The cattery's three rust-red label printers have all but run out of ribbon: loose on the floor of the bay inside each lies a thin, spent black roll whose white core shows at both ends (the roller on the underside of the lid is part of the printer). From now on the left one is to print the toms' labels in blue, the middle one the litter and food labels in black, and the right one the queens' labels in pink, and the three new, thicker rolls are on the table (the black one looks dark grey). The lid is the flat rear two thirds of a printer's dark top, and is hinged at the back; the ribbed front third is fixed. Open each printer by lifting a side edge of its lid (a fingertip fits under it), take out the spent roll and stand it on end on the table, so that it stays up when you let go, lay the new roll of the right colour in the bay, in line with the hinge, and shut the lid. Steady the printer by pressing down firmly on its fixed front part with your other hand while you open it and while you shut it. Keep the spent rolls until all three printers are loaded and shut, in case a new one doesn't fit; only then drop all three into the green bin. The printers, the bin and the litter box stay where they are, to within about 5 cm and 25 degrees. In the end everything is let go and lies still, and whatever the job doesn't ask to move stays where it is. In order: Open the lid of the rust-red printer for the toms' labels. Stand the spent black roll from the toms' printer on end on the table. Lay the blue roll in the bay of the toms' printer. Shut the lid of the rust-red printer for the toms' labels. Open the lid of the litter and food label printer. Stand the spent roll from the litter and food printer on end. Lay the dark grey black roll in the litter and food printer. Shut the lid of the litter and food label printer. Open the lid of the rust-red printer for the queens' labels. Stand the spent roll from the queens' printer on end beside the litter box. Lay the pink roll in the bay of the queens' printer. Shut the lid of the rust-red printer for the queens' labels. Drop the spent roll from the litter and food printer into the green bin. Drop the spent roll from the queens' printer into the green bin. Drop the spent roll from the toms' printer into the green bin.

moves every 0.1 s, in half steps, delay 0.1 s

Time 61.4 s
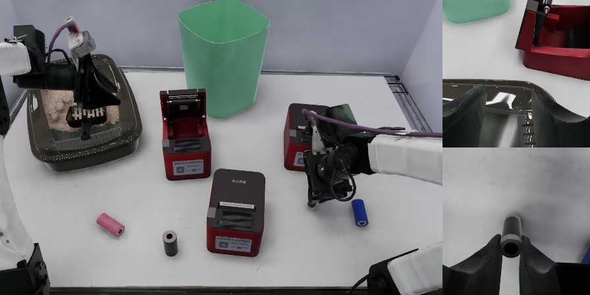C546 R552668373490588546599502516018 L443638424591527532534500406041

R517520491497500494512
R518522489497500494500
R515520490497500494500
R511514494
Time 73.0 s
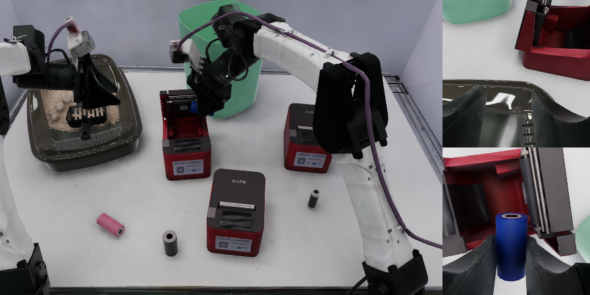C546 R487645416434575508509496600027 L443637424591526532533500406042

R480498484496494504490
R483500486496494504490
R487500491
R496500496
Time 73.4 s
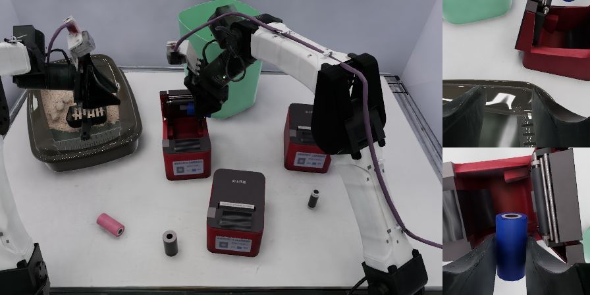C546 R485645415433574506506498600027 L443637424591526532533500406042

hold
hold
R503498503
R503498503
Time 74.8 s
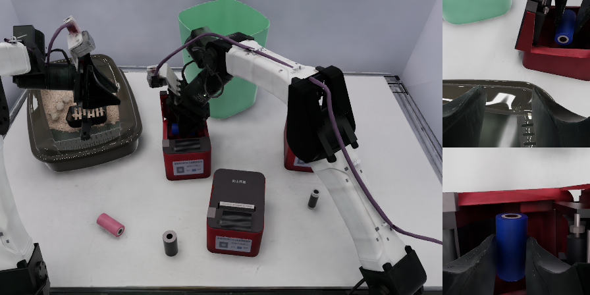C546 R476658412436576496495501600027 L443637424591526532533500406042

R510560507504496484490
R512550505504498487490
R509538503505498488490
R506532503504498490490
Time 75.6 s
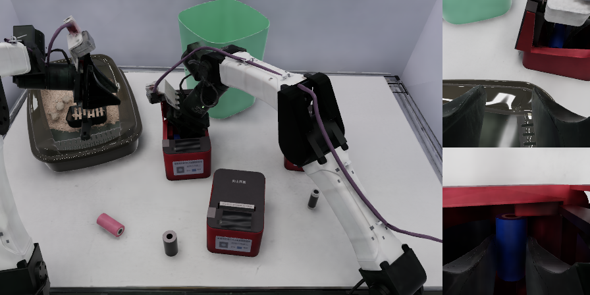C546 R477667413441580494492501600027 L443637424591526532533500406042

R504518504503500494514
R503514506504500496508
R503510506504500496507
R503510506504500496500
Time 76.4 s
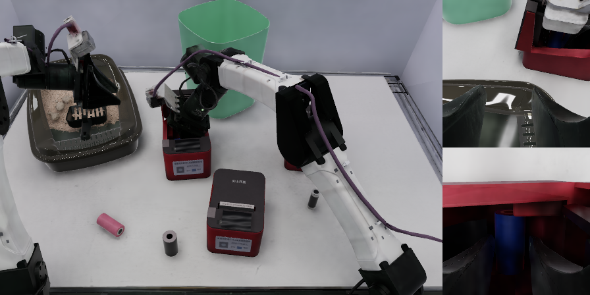C546 R477670413443582495492501600035 L443637424591526532533500406042

R497464500500502506500
R499436499500506511500
R499410499501508517500
R508380497501512523500
R517354497501514528500
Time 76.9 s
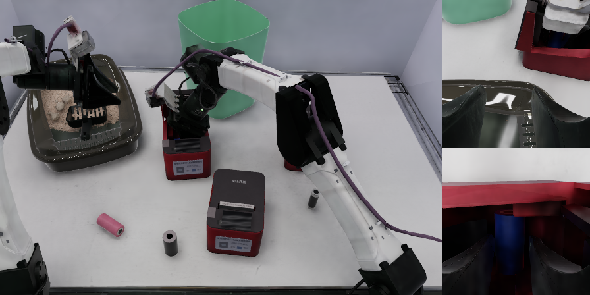C546 R477669413443582495492500600035 L443637424591527532533500406042

R530348500502516530500
R543360510502516530500
R544394508501514523500
R537424502499510518500
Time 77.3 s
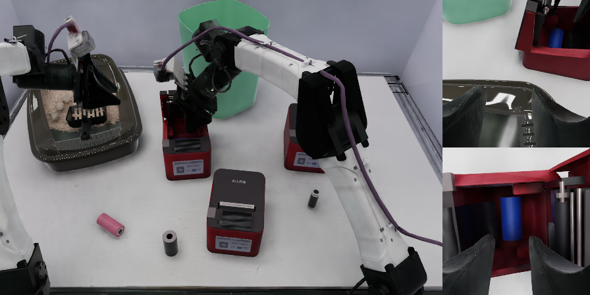C546 R481651414435576501498497600035 L443637424591527532533500406042

R520450494496506513500
R507462490495504512500
R503462491498502511500
R503462491499502510500
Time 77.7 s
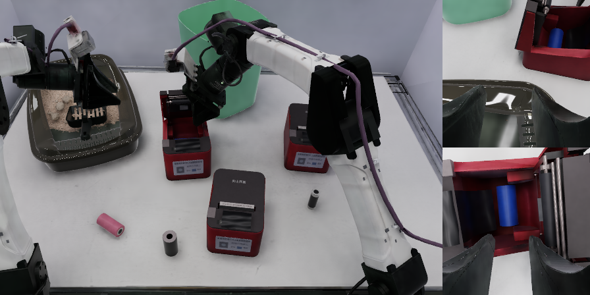C546 R484648414433575503501497600035 L443637424591527532533500406042

R503462494499504510500
R504462493499504510500
R504462496499502510500
R503468500502502507500
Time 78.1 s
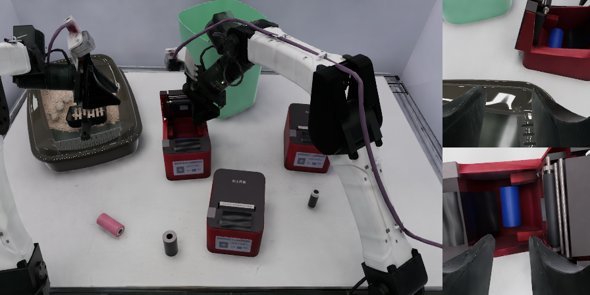C546 R484647413432573502502498600035 L443637424591527532533500406042

R501482501
hold
R499508499
R499508499
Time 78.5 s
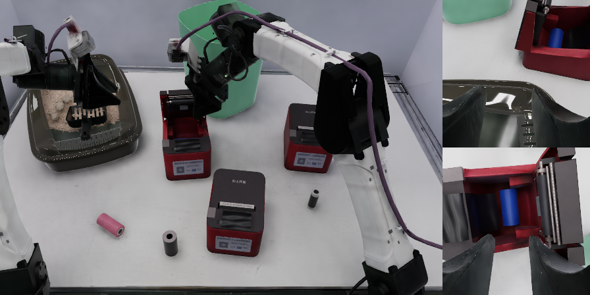C546 R485642414430571504503497600035 L443637424591527532533500406042

R499508499
R500508500
R500508500
R499508499
R500508500
R500508500
R500508500
R500508500
R500508500
R501508501
R501508501
R501506501
R500506500
R501504499499506499500
R501502496497512497500
R503496491496524496500
R504482490497534497500
R500458486501544499500
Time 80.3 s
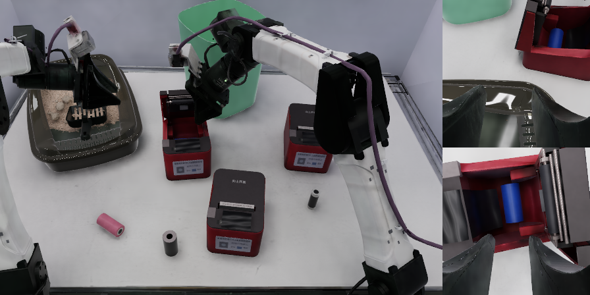C546 R486647413433574504508502600035 L443637424591527532533500406042

R497434486507550501500
R494420492510556504500
R496424493509558503500
R498440496507562501500
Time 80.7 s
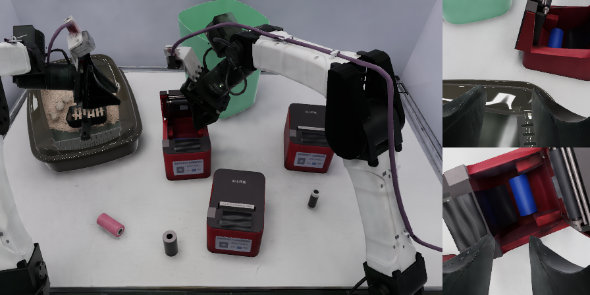C546 R486645408438577516529503596035 L443637424591527532533500406042

R503454494503562500500
R505464491501564499500
R507464493503564500500
R508466494506564500495
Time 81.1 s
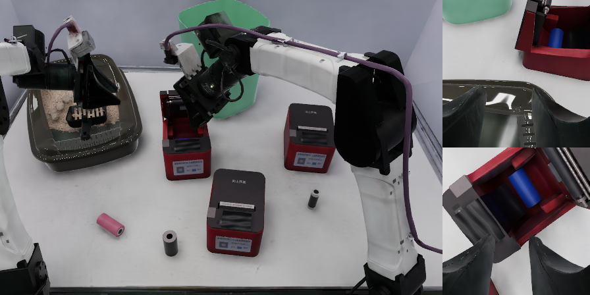C546 R485643405447580529552503585035 L443637424591527532533500406042

R510468493506566500495
R508470491507566501500
R510476493507566501500
R512480490506566500500
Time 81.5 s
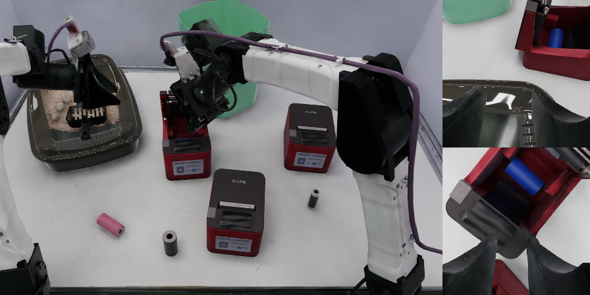C546 R485643402460582540573502569031 L443637424591527532533500406042

R514482491506566500500
R518486489504564498500
R519490488503560497500
R518506495504550496500
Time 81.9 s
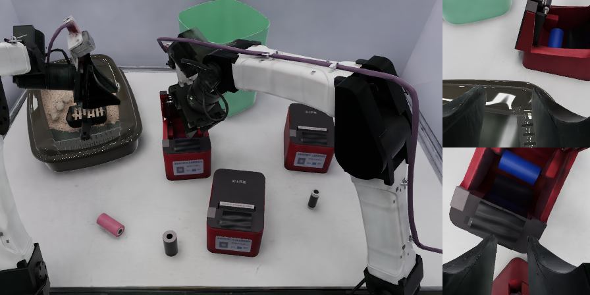C546 R485644400471583548587502550031 L443637424591527532533500406042

R517520502506540497500
R515528511506528497500
R513540512504518496500
R508536515506512497500
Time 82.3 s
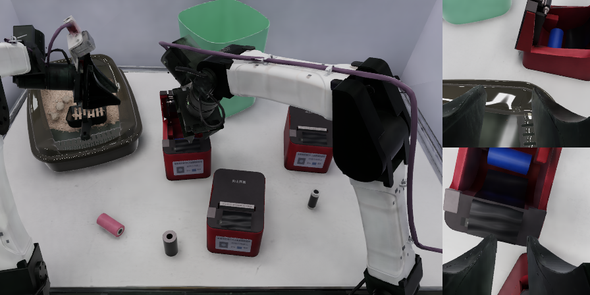C546 R486647398481584551594501533031 L443637424591527532533500406042

R505530518507510498500
R505524515507508498500 L515500511500500497491
R506520514506508497500 L529500522501502496491
R513528507501506493500 L551500539501504493478
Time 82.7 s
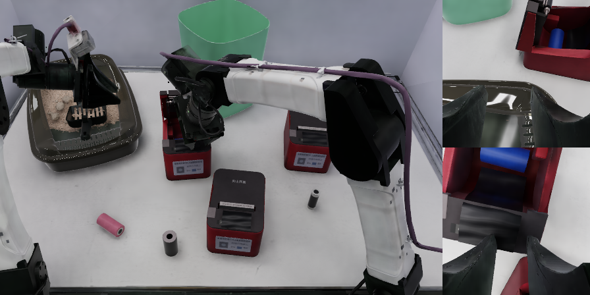C546 R487651398483584551595500532031 L443637425591526533534501406036

R520540502498506490500 L570504549501506490484
R521544501497506489500 L564504546498504490488
R527560492492506485500 L567500551501502490487
R533576485488506481500 L566492556504500490488
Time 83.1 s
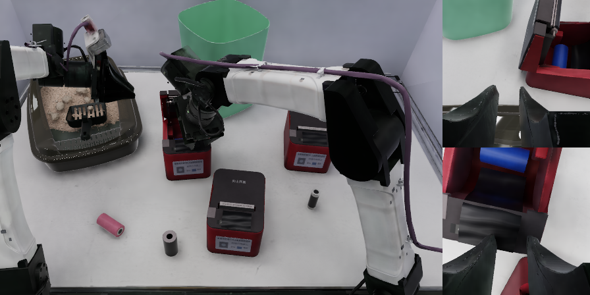C546 R487651398483584551595500531031 L452639430593523530531498405015

R538588480484506477500 L564492557505500491494
R540594477482506475500 L575508548505500494496
R544602473478506474500 L578520540506498497500
R544602473478504474500 L555516529504496498500
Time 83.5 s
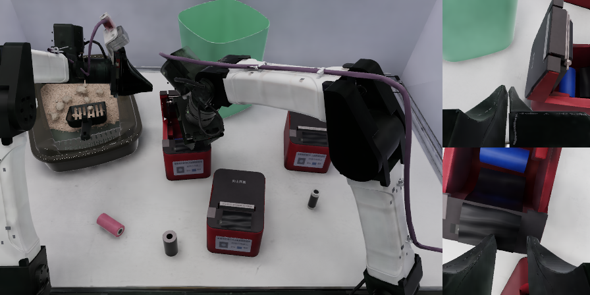C546 R487651398483584552595500531031 L462640436594519528529498404000

R544602473478504474500 L547514505504496498500
R544602473478506474500 L539514484503494500500
R544602473478504474500 L531510461501494501500
R544602473478504474500 L528494444
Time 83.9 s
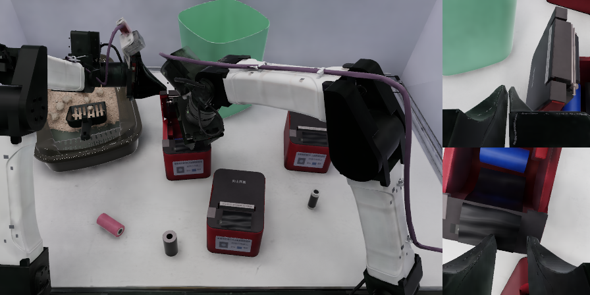C546 R487651398483584552595500531031 L470644435594518527528497404000

R544602473478506474500 L520466437507496501500
R544602473478504474500 L516452433510498498500
R544602473478504474500 L520468426507500498500
R544602473478506474500 L523488423
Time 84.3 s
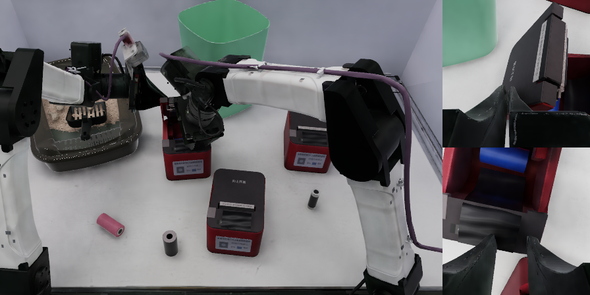C546 R487651398483584552595500531031 L471644427593519530531498405000

R544602473478506474500 L521506424
R544602473478504474500 L520516429
R544602473478504474500 L518522440
R544602473478506474500 L512524451
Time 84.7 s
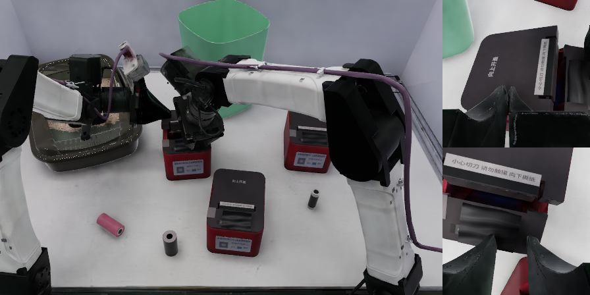C546 R487651398483584552595500531031 L474646415594519529530498405000

R544602473478506474500 L510522463
R544602473478506474500 L506520470506496500500
R544602473478504474500 L503530470496494502500
R544602473478504474500 L502544469485494505500
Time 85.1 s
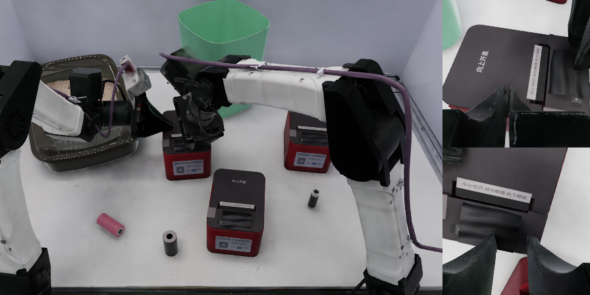C546 R487651398483584552595500531031 L474649411594517529530501404000

R544602473478504474500 L500548470476494505500
R544602473478506474500 L499558466470494505500
R544602473478504474500 L497566462466494507500
R544602473478504474500 L496572461465492508500
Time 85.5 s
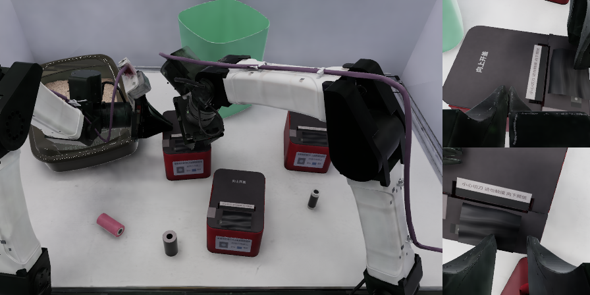C546 R487651398483584552595500531031 L474649411594516530530503405000

R544602473478504474500 L496578458461492510500
R544602473478506474500 L494582456459492509500
R544602473478506474500 L494582456459492509500
R544602473478504474500 L494586454456492509500
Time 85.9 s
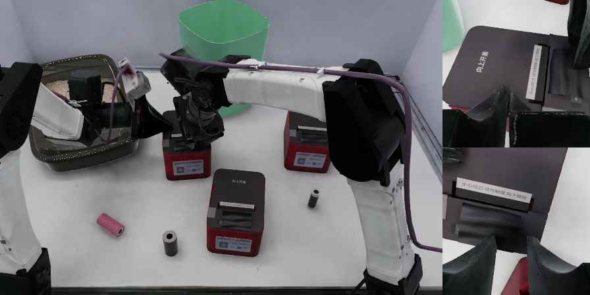C546 R487651398483584552595500531031 L474649411594516531530503405000

R544602473478504474500 L493592452454492512500
R544602473478504474500 L494596451451492512500
R544602473478506474500 L494596451451492512500
R544602473478506474500 L493596449452492510500
R544602473478504474500 L493596449452492510500
R544602473478504474500 L493596449452492510500
R544602473478506474500 L494596451452492510500
R544602473478506474500 L494596451452492510500
R544602473478504474500 L493596449452492510500
R544602473478504474500 L493596449452492510500
R544602473478504474500 L493596449452492510500
R544602473478506474500 L493596449452492510500
R544602473478506474500 L496584455458494510500
R544602473478504474500 L497572459462494508500
R538586480482506478500 L500550467473498505500
R529570486488506483500 L503526476485500502500
R515540498495506490500 L498486476492500503514
R502510510504506498500 L492448473497502503506
R507484498506506500500 L499444463509506505507
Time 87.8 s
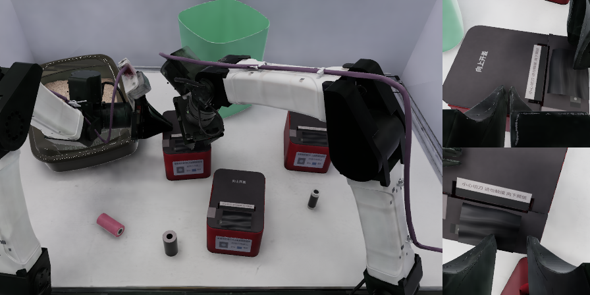C546 R487651398483584552595500531031 L474649410594516531531503405001

R511458488506506500500 L507446463526508508500
R515440481507506501500 L514466464530510509500
R531438458507508501500 L517490461527512512506
R542434438507508501500 L518498460527512512506
